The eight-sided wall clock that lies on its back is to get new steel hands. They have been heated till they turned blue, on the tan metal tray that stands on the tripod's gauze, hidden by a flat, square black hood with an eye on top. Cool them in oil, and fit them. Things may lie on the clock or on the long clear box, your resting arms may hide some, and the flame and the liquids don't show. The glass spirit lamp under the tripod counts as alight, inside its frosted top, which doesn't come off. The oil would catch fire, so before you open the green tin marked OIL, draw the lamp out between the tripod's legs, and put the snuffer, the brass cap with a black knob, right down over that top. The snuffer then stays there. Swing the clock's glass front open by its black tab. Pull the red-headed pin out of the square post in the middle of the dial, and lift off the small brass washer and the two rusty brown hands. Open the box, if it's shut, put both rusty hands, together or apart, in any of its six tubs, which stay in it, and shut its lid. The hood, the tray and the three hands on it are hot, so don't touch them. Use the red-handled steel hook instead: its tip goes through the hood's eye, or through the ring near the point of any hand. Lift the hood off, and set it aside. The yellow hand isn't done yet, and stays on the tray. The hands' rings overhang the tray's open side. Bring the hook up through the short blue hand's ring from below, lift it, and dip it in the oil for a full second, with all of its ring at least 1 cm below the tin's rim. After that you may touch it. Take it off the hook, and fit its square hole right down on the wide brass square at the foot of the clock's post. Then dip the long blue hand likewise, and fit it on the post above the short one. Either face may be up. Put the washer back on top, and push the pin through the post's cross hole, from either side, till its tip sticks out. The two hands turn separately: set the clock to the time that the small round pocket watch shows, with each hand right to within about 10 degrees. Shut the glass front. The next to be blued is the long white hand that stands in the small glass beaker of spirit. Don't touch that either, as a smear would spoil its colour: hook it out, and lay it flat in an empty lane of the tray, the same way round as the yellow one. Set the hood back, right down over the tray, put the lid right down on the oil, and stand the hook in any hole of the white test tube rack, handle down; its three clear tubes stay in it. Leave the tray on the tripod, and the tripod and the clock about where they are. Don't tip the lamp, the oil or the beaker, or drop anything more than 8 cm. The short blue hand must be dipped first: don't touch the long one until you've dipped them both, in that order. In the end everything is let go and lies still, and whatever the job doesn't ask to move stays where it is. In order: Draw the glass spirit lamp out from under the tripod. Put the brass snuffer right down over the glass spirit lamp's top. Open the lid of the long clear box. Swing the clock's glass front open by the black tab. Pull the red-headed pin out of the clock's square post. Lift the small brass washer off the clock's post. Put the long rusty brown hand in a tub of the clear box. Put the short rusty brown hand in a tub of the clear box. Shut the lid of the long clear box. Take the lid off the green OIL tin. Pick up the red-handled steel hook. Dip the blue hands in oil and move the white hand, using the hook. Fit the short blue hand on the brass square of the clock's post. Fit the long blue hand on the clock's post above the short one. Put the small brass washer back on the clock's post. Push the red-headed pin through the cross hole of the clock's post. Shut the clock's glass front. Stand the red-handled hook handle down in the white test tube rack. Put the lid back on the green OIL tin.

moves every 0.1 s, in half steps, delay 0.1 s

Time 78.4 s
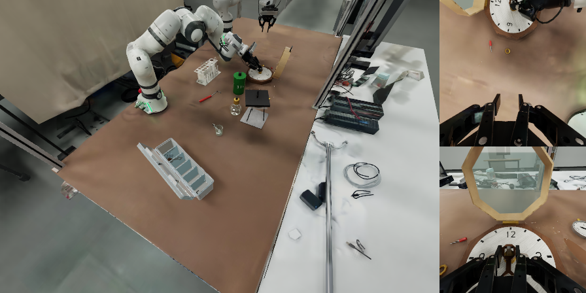C555 R577694576577557469463501407029e452596524 L587659645500600500401500514038e509544724

R474442463500502508490
R456446434503504513490
R440446407506506516490
R436450406506504516490
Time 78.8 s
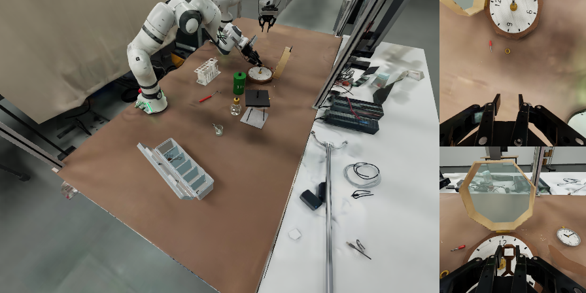C555 R570681564572562469460500408029e446582516 L587659645500600500401500514038e509544724

R434462408506504516490
R435462410508506516490
R436462408508506516490
R434464408506504516490
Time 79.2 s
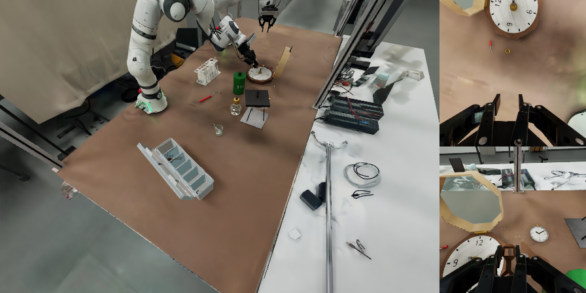C555 R558673544563571469455501410029e435565504 L587659645500600500401500514038e509544724

R434470408506504516490
R434470406508504516490
R434470406508504516490
R432472405508504516490
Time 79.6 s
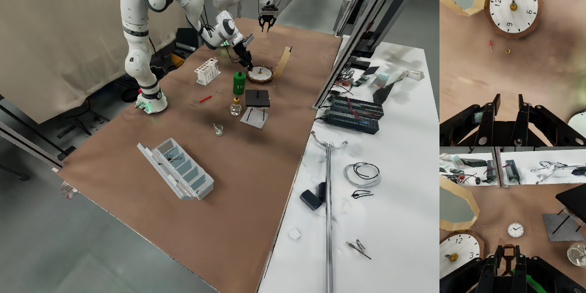C555 R545666524554579471452500412029e421554496 L587659645500600500401500514038e509544724

R434476408508504516490
R434478408508504516490
R434480406508506516490
R434480408511506515490
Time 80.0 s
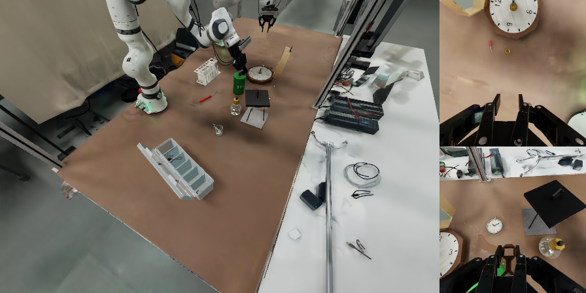C555 R532661503543586473448500415029e406548492 L587659645500600500401500514038e509544724

R436482408511504515490
R434486406511502515490
R434488406509504514490
R434486408509504514490
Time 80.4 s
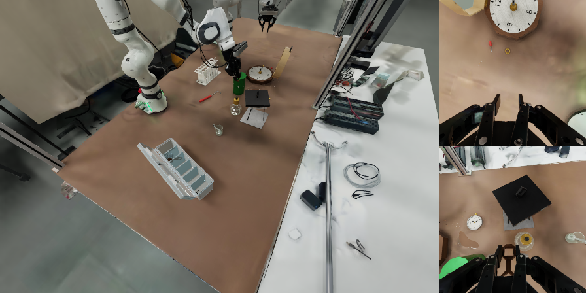C555 R519658483533592478444500417029e392545491 L587659645500600500401500514038e509544724

R434486408511504515490
R436488406513504515490
R436490406511504515490
R438492409511504515490
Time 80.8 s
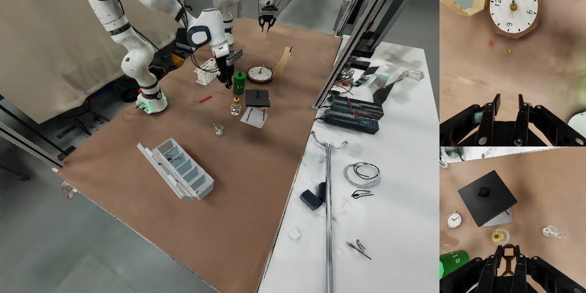C555 R506655462523596484441500419029e383545488 L587659645500600500401500514038e509544724

R436492408511504515490
R436492406511504515490
R438492407511504513490
R440496409511504513490
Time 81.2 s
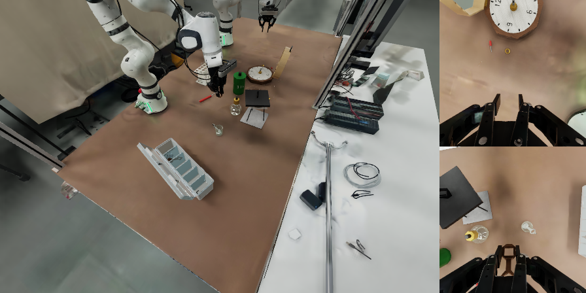C555 R492654441512599490437500422029e380545486 L587659645500600500401500514038e509544724

R438498407511504513490
R441500405513504515490
R443502406513504513490
R443502406513504513490
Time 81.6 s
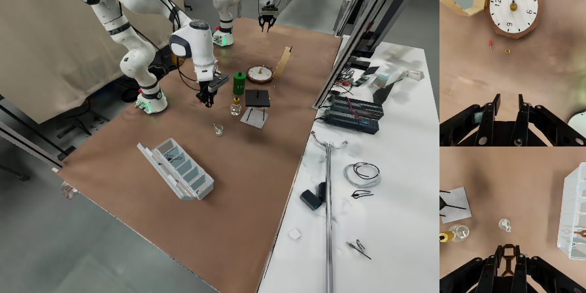C555 R479654421502600498434500425029e383545482 L587659645500600500401500514038e509544724

R440506407511504513490
R441508405513504513490
R443512404514504512490
R445512406514506512490
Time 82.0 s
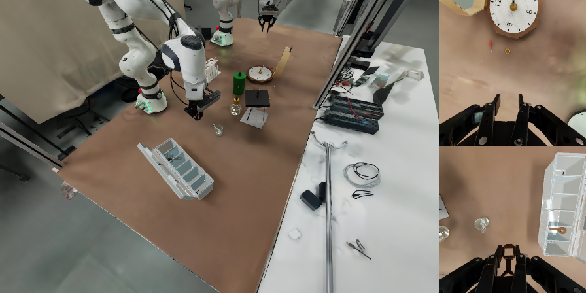C555 R465656400493600507431500428029e392546476 L587659645500600500401500514038e509544724

R445516406514506512490
R446518409514504512490
R446524407514504512490
R446524407514504512490
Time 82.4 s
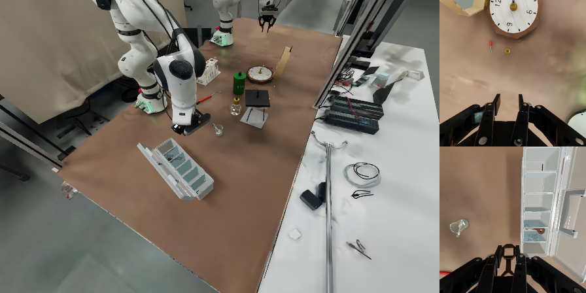C555 R453660380484598515428499431029e406551466 L587659645500600500401500514038e509544724

R453542421512502509490
R463558433511502507490e549550432
R485562470507502504490e527534455
R499550487
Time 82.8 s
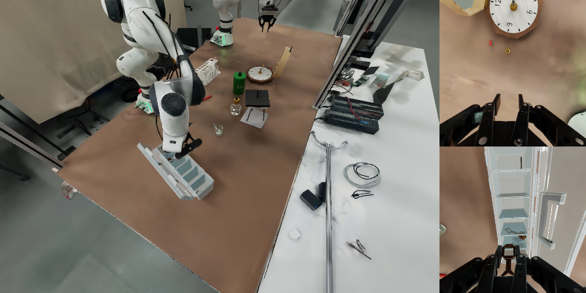C555 R443672366479595523426499433029e417559456 L587659645500600500401500514038e509544724

R507522504
R503506505
hold
hold
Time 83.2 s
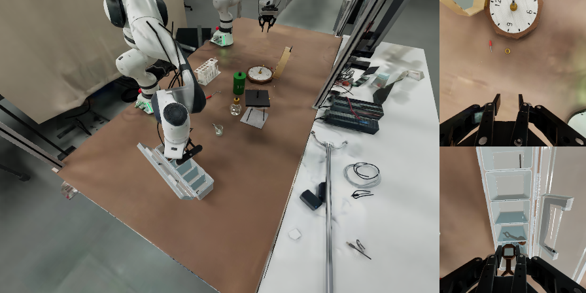C555 R444674366479595523426499433029e419561453 L587659645500600500401500514038e509544724

hold
hold
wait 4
R500524498
R499546496500498500490
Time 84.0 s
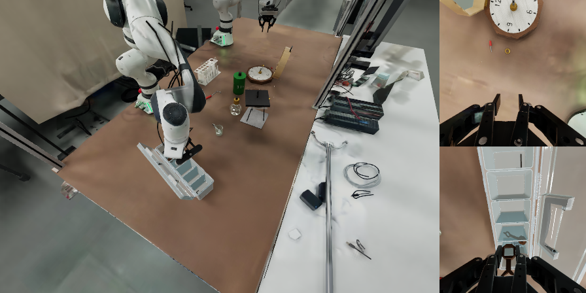C555 R444675367479595523426500433029e419562452 L587659645500600500401500514038e509544724

R498566491
R498564491
R501554494
R501550496
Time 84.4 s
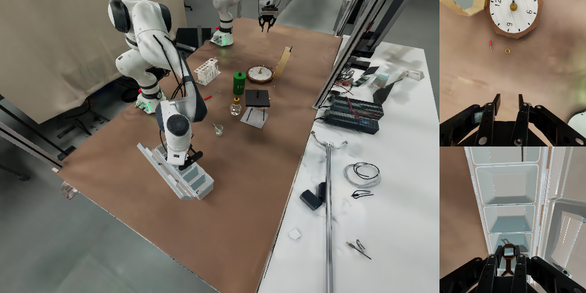C555 R444688366479595523426500432029e423566449 L587659645500600500401500514038e509544724

R502538499
R500528498
R501518496
R501520496
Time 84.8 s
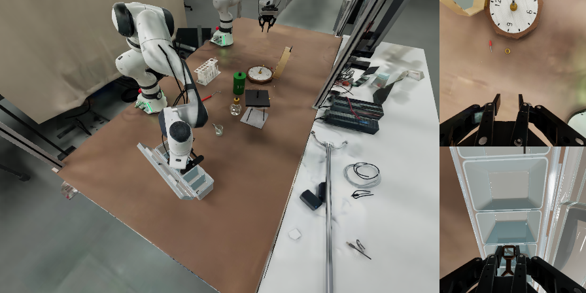C555 R444694366479595523427500432029e425568448 L587659645500600500401500514038e509544724

R500514498
R500506498
R500498498498500500514
R500498498498500500510
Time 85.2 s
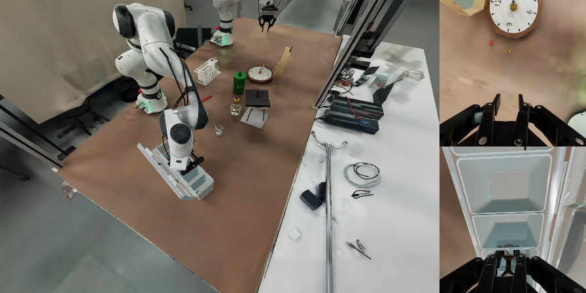C555 R444696366479595523427500432029e425569447 L587659645500600500401500514038e509544724

R499500498500498500510
hold
hold
hold
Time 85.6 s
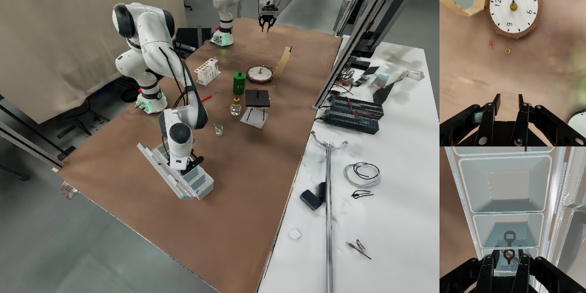C555 R444696366479595523427501432039e425569447 L587659645500600500401500514038e509544724

hold
hold
hold
hold
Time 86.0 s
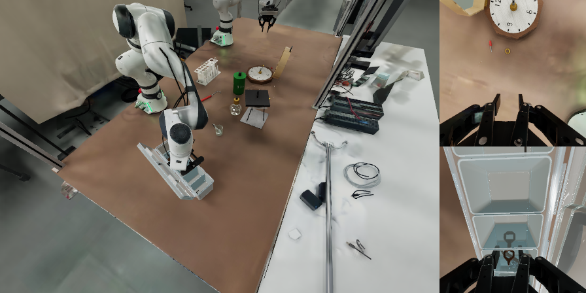C555 R444696365479595523427500432039e424568448 L587659645500600500401500514038e509544724

R500472500
R500442500
R492404500500512500460
R480390499501524502460
R459396492503540503464
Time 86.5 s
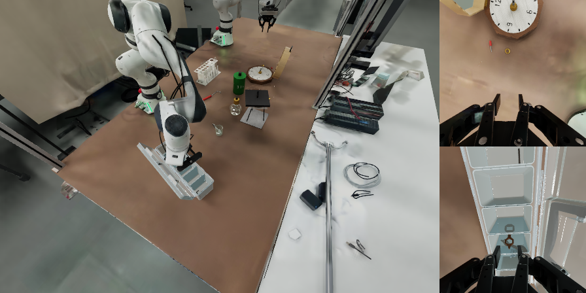C555 R442679365481595525421500438026e420564450 L587659645500600500401500514038e509544724

R450406486505554503474
R445426482506560501484
R447438483506562501493
R450456486508562500500
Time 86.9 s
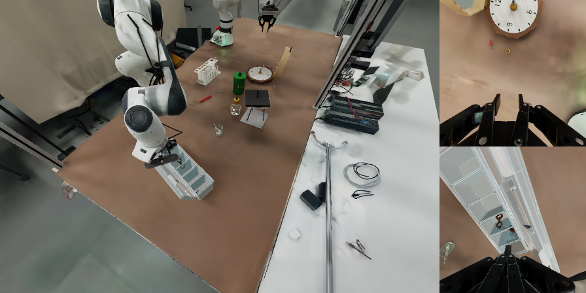C555 R430662361491594534403499478000e413561449 L587659645500600500401500514038e509544724

R448466485508562500500
R445478481506562499500
R449484481507562498500
R450498484505562497500
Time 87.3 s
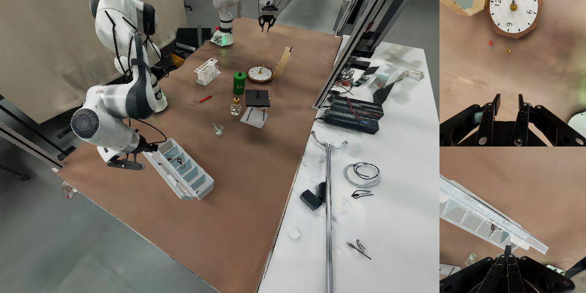C555 R418656358509592539403499525000e408561446 L587659645500600500401500514038e509544724

R447510481505562497500
R451532482505560495500
R453546480505556495500
R471566491503540497500
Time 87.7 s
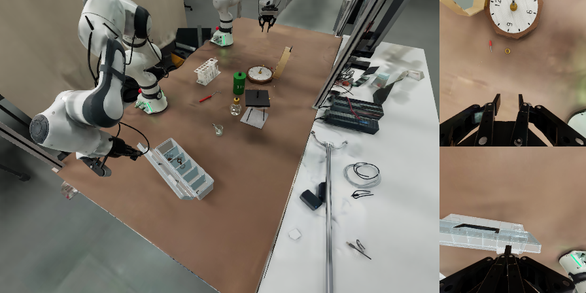C555 R406661354529589535424499565000e405562443 L587659645500600500401500514038e509544724

R495574503500526498500
R521550515498514501500
R528518521
R533484526495500503500
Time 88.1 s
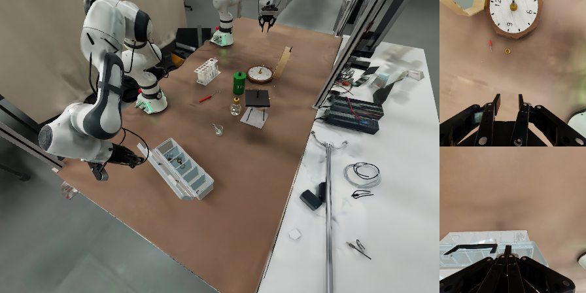C555 R408671356533589531431500573000e405561444 L587659645500600500401500514038e509544724

R527478531494500507500
R543480543488502514500
R558480557484502517500
R566494565481500518500
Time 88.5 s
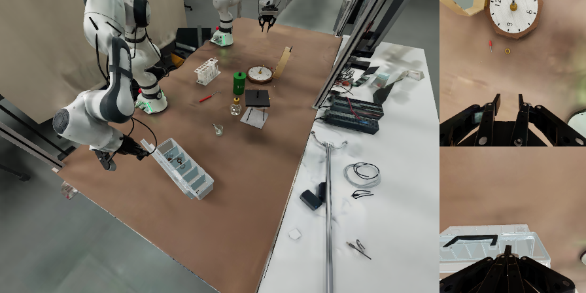C555 R417666364525594524431500573000e401554456 L587659645500600500401500514038e509544724

R560508566481502518500
R552530558483502520500
R555542554481500518500
R545556544481500518500
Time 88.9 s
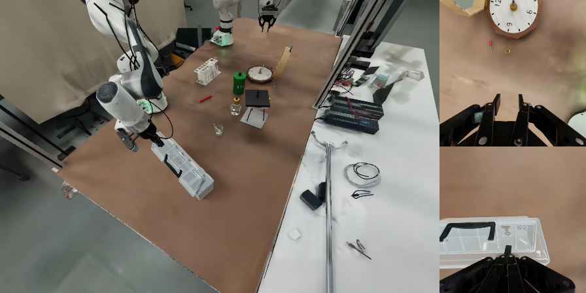C555 R429671376512599512431500573000e392547469 L587659645500600500401500514038e509544724

R537562536481502518500
R523552524487502513500
R513538513492500508500
R501522502
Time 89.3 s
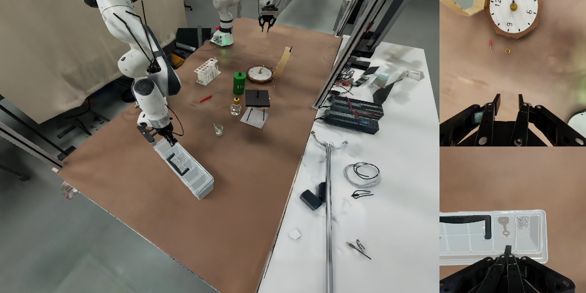C555 R434681381502600502431500573000e393547470 L587659645500600500401500514038e509544724

R503518503497502503500
R506512501
R504506501
R504504501
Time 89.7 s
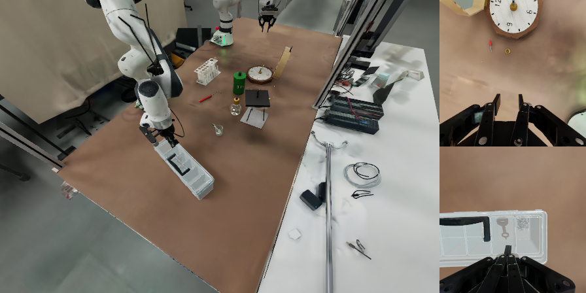C555 R435683382500600501432499573000e394547470 L587659645500600500401500514038e509544724

R504504501
R504504501
R504504501
R504504501
R504504501
R504504501
R504504501
R504504501
R504504501
R504504501
R504504501
R504504501
R505478505498498500500
R508450508
R525436541500490498540
R540442571502482499540
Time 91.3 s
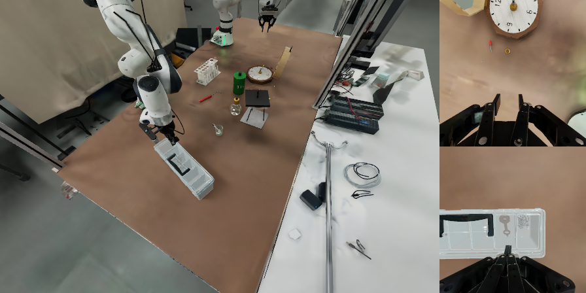C555 R437675384501600501429500570003e388546473 L587659645500600500401500514038e509544724

R557472594500478500540
R559490595498476501531
R557498594498476501522
R559494595498476500513
